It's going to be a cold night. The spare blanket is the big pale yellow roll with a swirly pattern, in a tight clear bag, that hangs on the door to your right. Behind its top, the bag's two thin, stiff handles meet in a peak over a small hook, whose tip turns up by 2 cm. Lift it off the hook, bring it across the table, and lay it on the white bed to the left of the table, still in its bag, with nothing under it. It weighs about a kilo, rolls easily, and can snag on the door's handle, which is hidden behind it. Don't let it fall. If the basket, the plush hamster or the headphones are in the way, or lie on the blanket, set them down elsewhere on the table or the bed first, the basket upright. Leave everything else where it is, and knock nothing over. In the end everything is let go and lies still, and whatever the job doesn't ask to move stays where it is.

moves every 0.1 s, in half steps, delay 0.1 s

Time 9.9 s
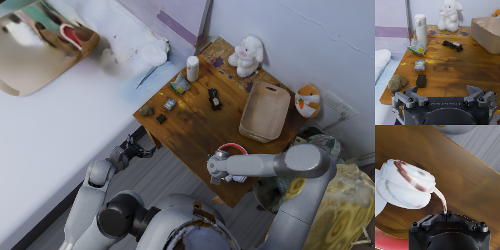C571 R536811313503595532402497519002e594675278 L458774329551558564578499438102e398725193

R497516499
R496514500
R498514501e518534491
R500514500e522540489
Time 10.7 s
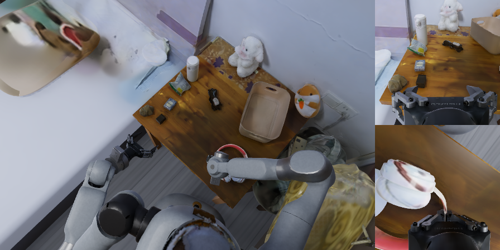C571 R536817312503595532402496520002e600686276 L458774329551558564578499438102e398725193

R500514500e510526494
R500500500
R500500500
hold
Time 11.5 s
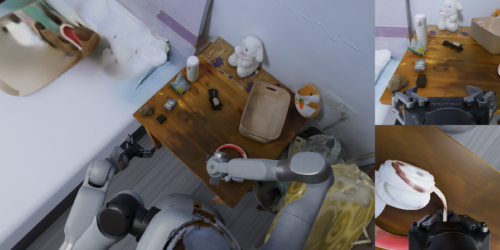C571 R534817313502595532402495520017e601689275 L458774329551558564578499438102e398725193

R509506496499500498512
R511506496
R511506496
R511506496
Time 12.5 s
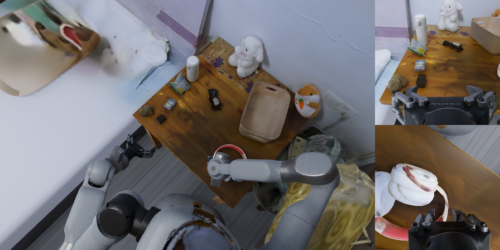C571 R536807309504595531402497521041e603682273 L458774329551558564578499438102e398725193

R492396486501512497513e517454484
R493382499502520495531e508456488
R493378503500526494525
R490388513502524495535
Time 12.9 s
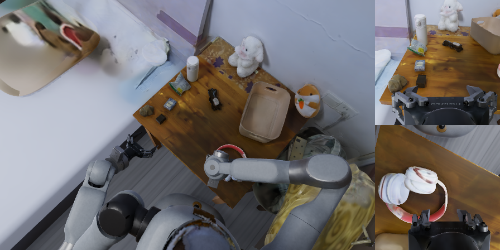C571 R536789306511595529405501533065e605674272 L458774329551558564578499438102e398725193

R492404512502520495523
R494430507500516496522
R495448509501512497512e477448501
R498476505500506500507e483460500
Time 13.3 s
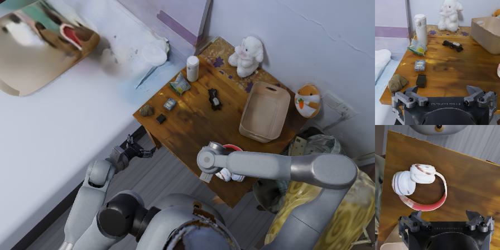C571 R535772307519595526411505546098e602666272 L458774329551558564578499438102e398725193

R501488508
hold
hold
hold
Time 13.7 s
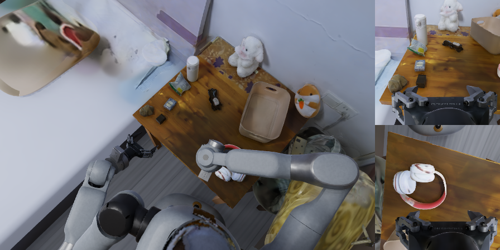C571 R535770308519595526412505547102e600660271 L458774329551558564578499438102e398725193

R509500501501498497500e497492499
R532498500501498491500e497476493
R569494496500500483500e496452484
R605486493499502475500e493430473
R642474489496504467500e491410461
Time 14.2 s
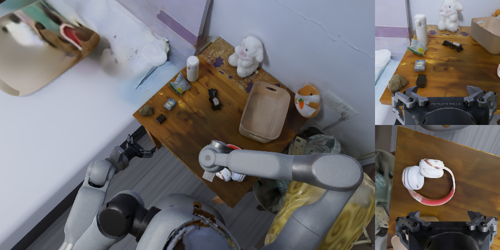C571 R544769307527593526412512547102e599654269 L458774329551558564578499438102e398725193

R669458482496508463500e487394445
R694438474497514460500e481384430
R711418457494520459500e474378413
R718398437495526461500e469378396
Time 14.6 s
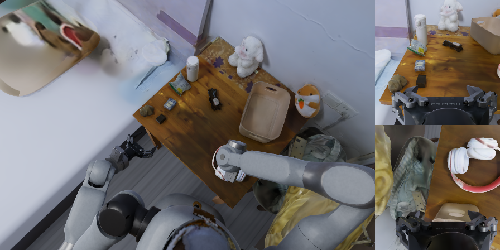C571 R579760302551584519422535551102e596634257 L458774329551558564578499438102e398725193

R714382415497534467500e463384379
R699374388500542472500e455394367
R675372367502546478500e450408358
R647380351507548486500e445424352
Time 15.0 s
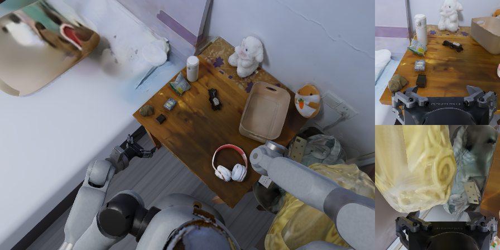C571 R624734280571570499450552569102e587611230 L458774329551558564578499438102e398725193

R615394340510550494500e443440346
R584414337515550500500e444458350
R553438347520548507500e447476356
R528460360522544511500e448490366
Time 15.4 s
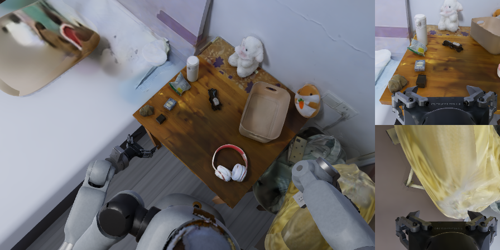C571 R640718252569570483474547584102e578601205 L458774329551558564578499438102e398725193

R508480380520536513500e455500382
R496494403520530513500e461508397
R488502427520524513500e469512418
R487506451515518511500e478512440
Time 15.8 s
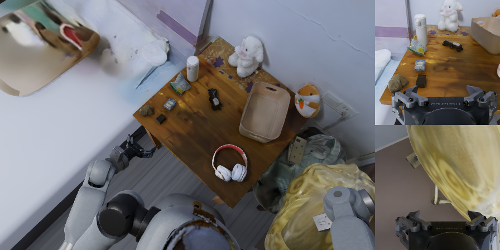C571 R641715229556580478493530595102e569601182 L458774329551558564578499438102e398725193

R491504471509510507500e488508466
R497502488e495504487
hold
hold
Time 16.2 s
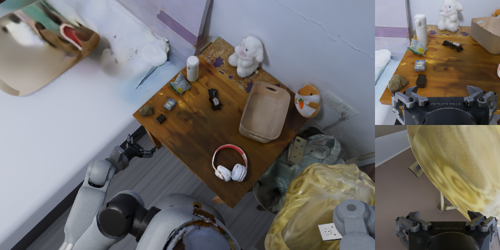C571 R640715225552583479496526596102e566602176 L458774329551558564578499438102e398725193

hold
hold
R506512498499500498460
R513522495499500498460
R520540490498500501460e558512499
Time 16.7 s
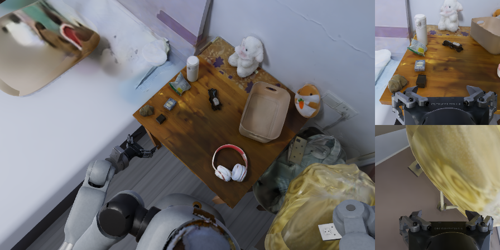C571 R642717225553582479497526596074e569603177 L458774329551558564578499438102e398725193

R525552488498500501460e571516500
R525562486499500503465
R528564484499500503477
R526556483499502503490
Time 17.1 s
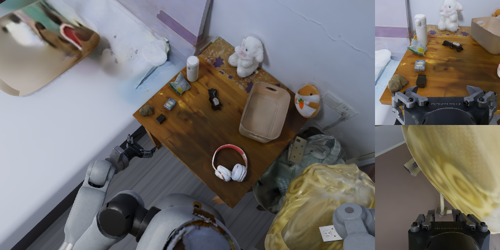C571 R647726223553582480496527596033e579604178 L458774329551558564578499438102e398725193

R524550484
R523540488
R522536489
R520534490
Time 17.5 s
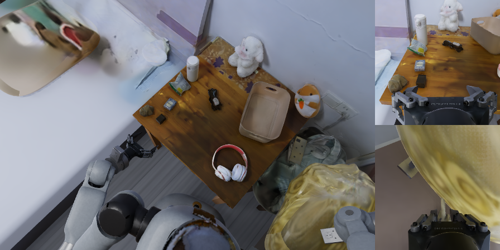C571 R652735221552583479496527596027e588606182 L458774329551558564578499438102e398725193

R520534490
R516530491
R515524494
R509514496500500500474
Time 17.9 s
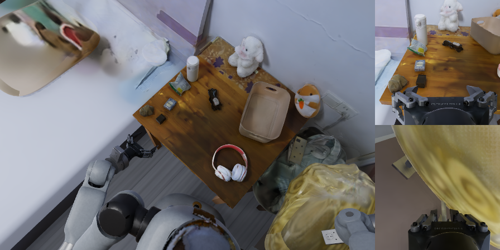C571 R656742219552583479496527596027e593608185 L458774329551558564578499438102e398725193

R506506498500500500474
R504502499499500498483
R503500497499500498492
R503500497500500500492
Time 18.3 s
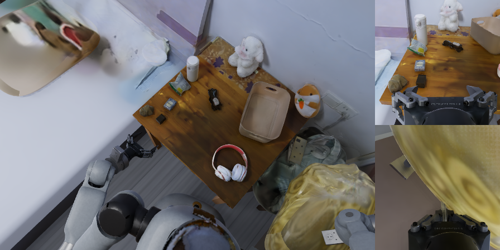C571 R656743219552583479496527596009e595609185 L458774329551558564578499438102e398725193

R503500497500502500492
hold
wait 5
R509492494 L508494503502504499500
R513482490 L517488506503506501500
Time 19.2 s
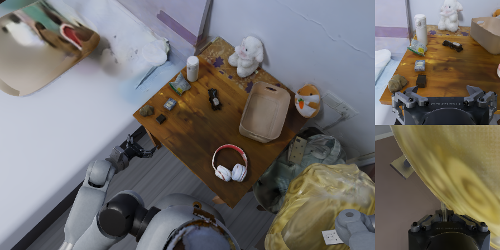C571 R656743219552583479496527596009e594609185 L458774329552558563578499438102e397725194

R513468490499502496492 L529478512504510500500e461486533
R515456490495502493492 L538472515506514500500e452482543
R517448493494502491492 L546468514509520501500
R517446495496502489492 L554460517512522502500
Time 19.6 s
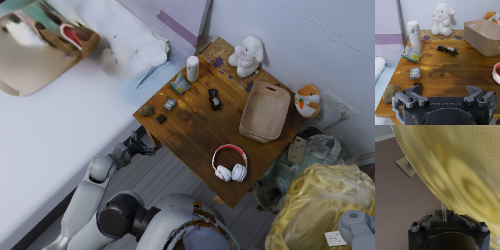C571 R655739218551583478495528596009e591607184 L465769332557555560572502430102e390723202

R508454510494502485492 L562450520512524502500
R496464521491502482492 L566448519511526500500e448486585
R487478531487500484492 L565444517513526499500e446476591
R481488533487498484492 L558448516512526502500
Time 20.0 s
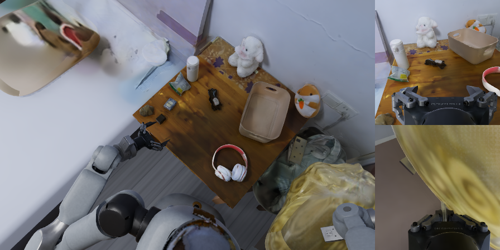C571 R652734221556578473498533594009e589605191 L478759335568551553558508419102e382723217

R473500539486498482492 L558444516512526502500
R468508543484500481492 L556440516513524501500
R462520552482498481492 L555440514513524501500e469470594
R460528555482498481492 L556438512512524502500e468456599
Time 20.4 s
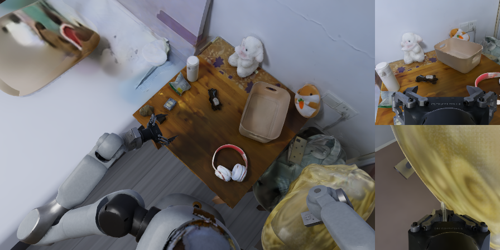C571 R645736229565568466503543590009e591608213 L491747338577547544542516411102e375720235

R456534563485498484492 L552440512512524502489
R455538570488498486492e509556634 L552436512512524502489
R455516582494496490491e495540595 L551436510512522502469
R453498592499496496491 L551432508512522502475
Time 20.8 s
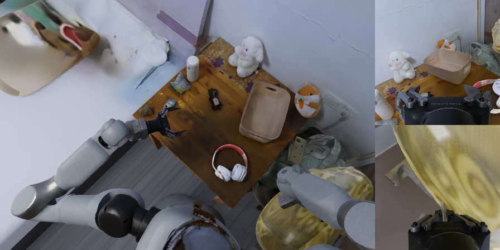C571 R637742239570559460506550586010e592614235 L501736339582545535528522407090e372713252

R479454599501488497491 L549434504511522500460e496442581
R500426603503482497491 L547432505511520500471e500434580
R513402603503480492491 L545434504510520503463
R516398605503478492491 L545430504511520500477
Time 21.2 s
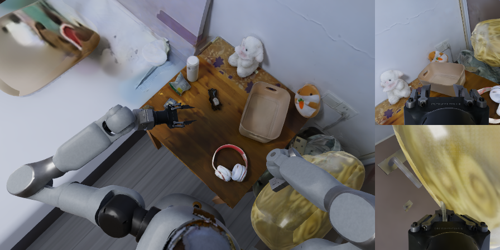C571 R632732260574558468496552585010e585612238 L512721339587543524511529405041e372701270

R519396602503478492491 L543428504511518500486
R521394601504478494491e486478460 L541430501509516501500
R524392598503476492491e491480456 L542426498509516501500
R525390595506474493492 L542428498509516501500
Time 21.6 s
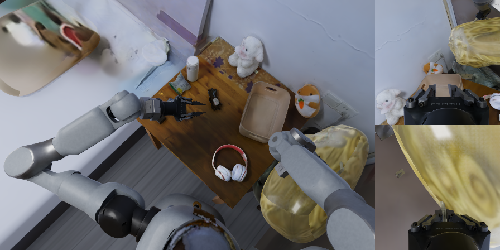C571 R636714279580557481483553583010e581607231 L521706338589542515499535406027e375688283

R527386590505470491492 L540426499509514501500
R530382585505466491492 L538426498507514501500
R523390568504462490492 L539424495506512500500
R516400552506460489492 L538424498506510500500
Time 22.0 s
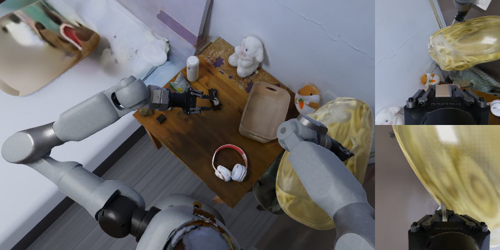C571 R640697293584554499467553578010e580604222 L529694337590542508490539408027e380677292

R496424534505460491492 L535430497506508500500
R480442521505460491492 L532432498504506500500
R458458519505458491492e529504411 L526444496
R445464518505458491492e533510416 L523452497
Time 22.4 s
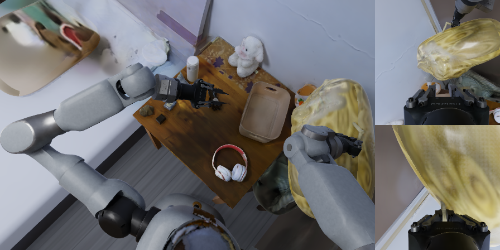C571 R638686300583550524448554566010e582602206 L536680335590542504485542410027e385666297

R425474523506458493492 L515466500502502499500
R413476526508458493492 L512472502
R402478535508458493492 L505486502
R397480539509458494492 L502494499
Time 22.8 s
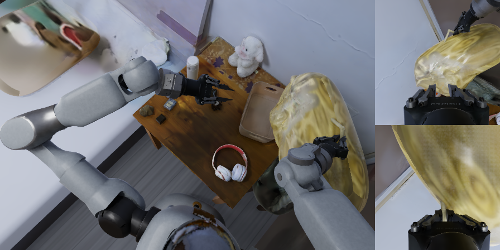C571 R620685305572547551431555546010e587604192 L539674335591542504484542411027e388662299

R387478547509456494492
R383478551509456494492
R379476557509458496492
R377478560509460496492
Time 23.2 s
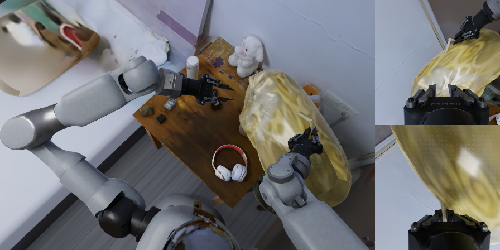C571 R600685313556546569421556527010e588605190 L539674335591542504484542411027e388662299

R380478561507460497492e487492522
R382480560507462497492e485490527
R398476558508468499492 Le500488494
R408474556508472499492 Le500488494
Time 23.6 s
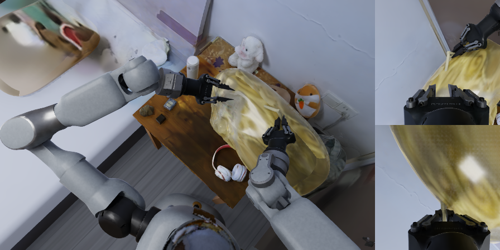C571 R574685324533544583417556503010e586604195 L539673335591542504484542411027e388661299

R427472549508478499492
R437472542508482499492
R455474533509488501492
R465474527509490501492
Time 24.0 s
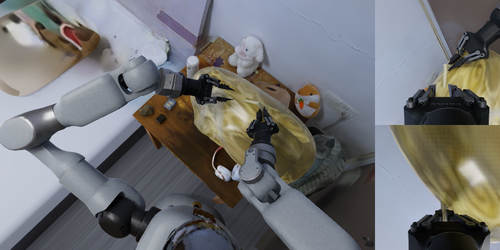C571 R563685330523544587418556494010e586603200 L539674335591542504484542411027e388660298

R481474518508494499492e513504510
R491474514506498500492e510504504
R498474512507500501492
R498472512507500501492
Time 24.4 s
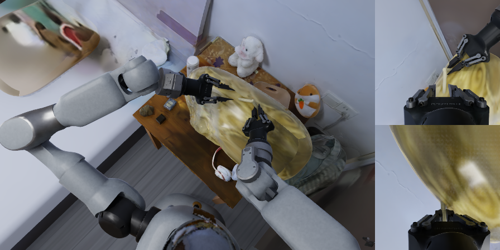C571 R560685331520543588418557491010e586604203 L539674335591542504484542411027e388660298

R498474512507500501492
R497474510507500501492
R497478508506500500492
R498486505
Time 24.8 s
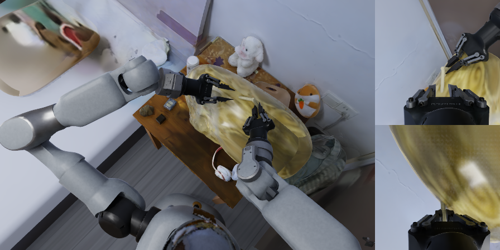C571 R559683332520541589418556492010e587604202 L539674335591542504484542411027e388660298

R499492503
R501496502
hold
hold
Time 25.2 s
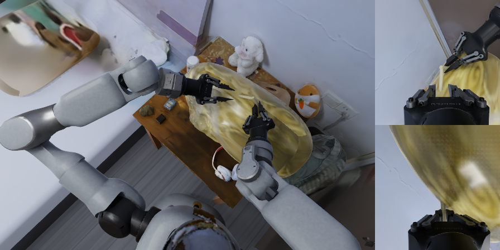C571 R559682333520541589418557493010e587604202 L539674335591542504484542411027e388660298

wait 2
L511504500
L522508500504502500500
L534518499
L541522501504502500500
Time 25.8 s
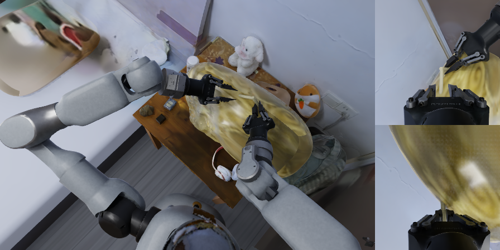C571 R559682333520541589418557493010e587604202 L543675335591542504484545412027e391658300

L539522500
L534520499503502501500
L532518500
L533518502
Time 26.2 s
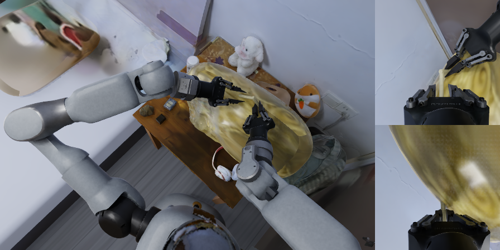C571 R559682333520541589418557493010e587604202 L551678335591542504482546413027e396654303

L527514502
L520510503
L512504502500500500474
L506502500500500500474
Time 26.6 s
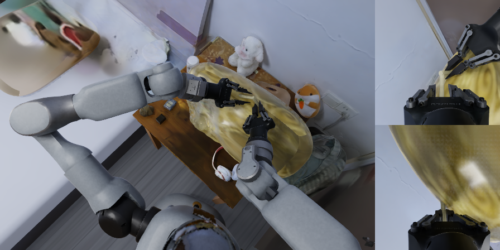C571 R559682333520541589418557493010e587604202 L555681335591542504482546413022e399652305

L503500501500500500483
L502502499500500500492
L501500497500500500492
L499500498500500500492
L499500498
hold
R497500499500500500518
R499500498500500500518
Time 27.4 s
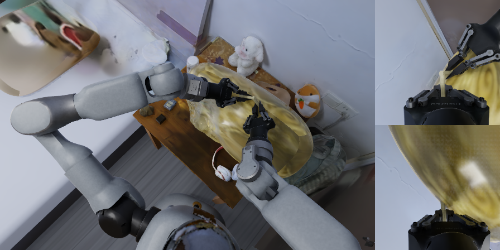C571 R559682333520540589418557493011e587604202 L555681336591542504483546413009e400651306

R499498492500500500515
R500506483 L503494501
R496498467 L492488512
R492496454e513508458 L480484521499498498492
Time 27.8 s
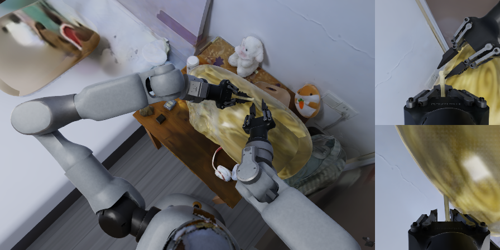C571 R559679332520539590418557494027e587604199 L555682334590543503481546413009e399652306

R493494449e514508449 L464478540499494498492
R496494448 L451476556501490497492
R492504454 L440466561500490496492
R493508462494500500500 L433456559500492496492
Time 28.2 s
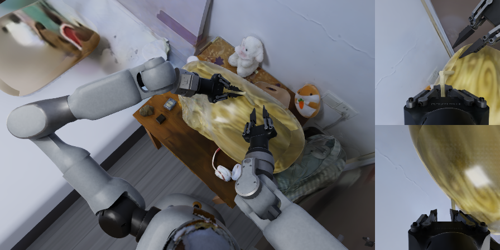C571 R557673323520537591418557495028e588605190 L546680342590543506484545412009e394656303

R497516475494500500500 L415456573500490496492
R499520486 L404454584500486496492
R501526491494498500500 L395456592500484494492
R501524493494500500500 L391460589500484494492
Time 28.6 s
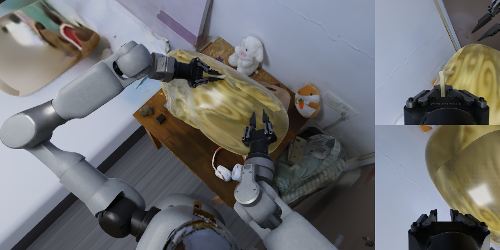C571 R556672321520537591418557495028e589606186 L527675356590543511491544411009e387663298

R501524493494500500500 L387466588498484494492
R501526493493500499500 L388466586499482496492
R501520493 L386470587500482496492
R500512496 L383474585500480496492
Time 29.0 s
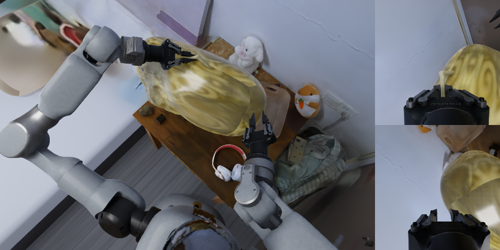C571 R556674320520539590418557494028e589606187 L504672373588543521501542409009e382670293

R499506498 L382480582500480494492
L380482578500480494492
L380486576500478496492
L380490576499478496492
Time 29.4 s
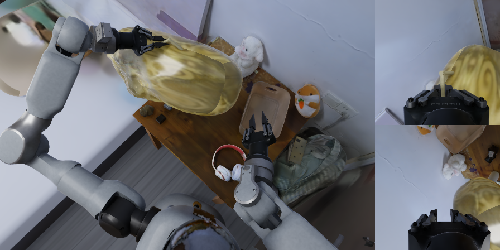C571 R556675320520540590418557493028e589606187 L483672386585542531512541410009e379675290

L380494572499478496492
L377496571500476496492
L377500569500476496492
L380502565500476496492
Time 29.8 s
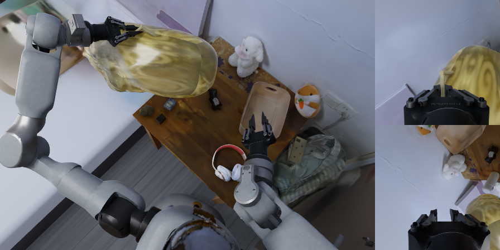C571 R556675320520540589418557493028e589606187 L459674401580542543526540412009e378679289

L377508564500474496492
L376512562500474496492
L377516558500474496492
L378520555501472497492
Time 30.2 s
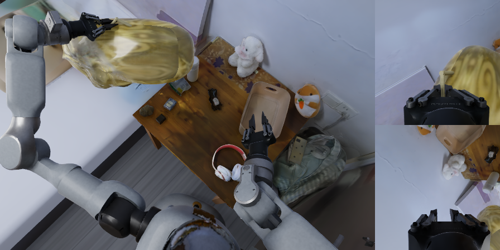C571 R556675320520540589418557493028e589606187 L431680414570542557544538419009e377682287

L377528553501470497492
L378528551501470497492
L379532546501470497492
L378536545501470497492
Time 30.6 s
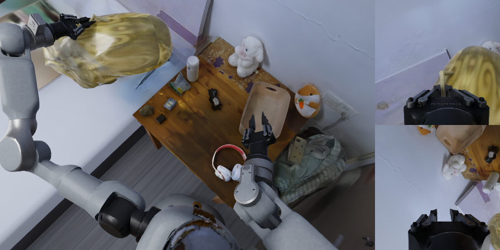C571 R556675320520540589418557493028e589606187 L405689425556542571560538430009e377685286

L379542537501468497492
L380544535501468497492
L385548531501468497492
L386550526503466497492
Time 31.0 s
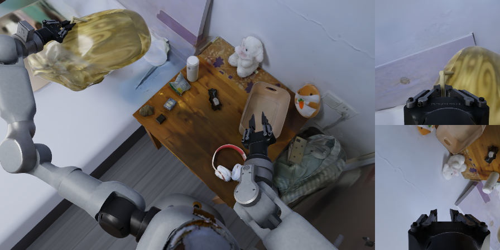C571 R556675320520540589418557493028e589606187 L383699431541543581573537443009e376687285

L386556522503464497492
L390560516501464497492
L394564510502464499492
L397566507502464499492
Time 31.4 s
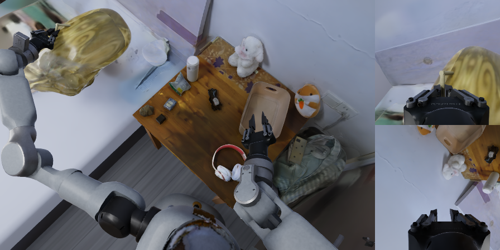C571 R556675320520540589418557493028e589606187 L355716434516542589587536468009e375693282

L401572501501464497492
L403574496502462499492
L407578488502460499492
L413582481502462499492e497508493
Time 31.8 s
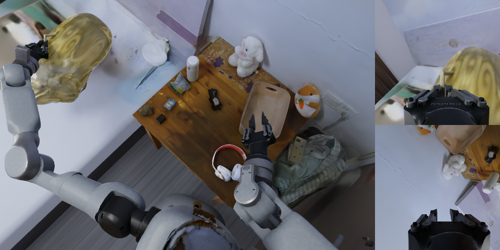C571 R556675320520540589418557493028e589606187 L332735431490543590594535494009e374697279

L424580477502464499492e500508494
L424580472501462502492
L426586465502460499492
L432586460502462499492
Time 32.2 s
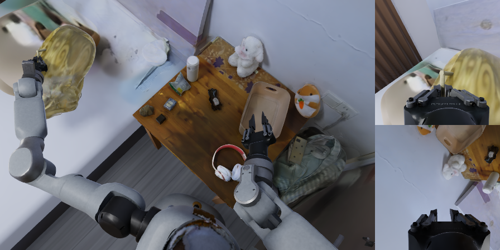C571 R556675320520540589418557493028e589606187 L315755423465543583592534521009e375703278

L436586454503462501492
L439584451504462500492
L449580449504464500492
L453572448504466500492
